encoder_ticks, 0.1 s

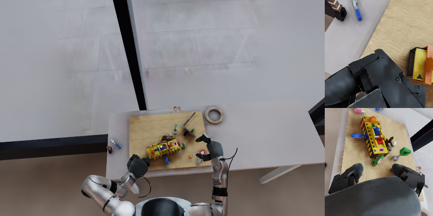R joints -3 -27 -14 -9 -17 4 22, 309 -181 149, 30 75 -59, 90 -2 43, 55, tips -14 43 129, -15 107 126, -47 34 57. L joints -64 60 -127 -30 67 67 5, 265 121 75, 44 19 -88, 46 -88 4, 35, tips 27 55 121, 30 98 126, 51 33 44. Camera -41 -21 1173, 49 0 -87, -3 -100 -2
2013,1740,1893,1940,1849,2089,2293,55,-14,43,129,-15,107,126,-47,34,57,1322,2736,599,1711,2808,2806,2105,35,27,55,121,30,98,126,51,33,44

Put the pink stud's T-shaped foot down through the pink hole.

2013,1740,1893,1940,1849,2089,2293,61,-14,44,129,-15,106,126,-47,34,57,1355,2825,720,1678,2599,2704,2286,60,29,48,121,31,104,127,51,33,44
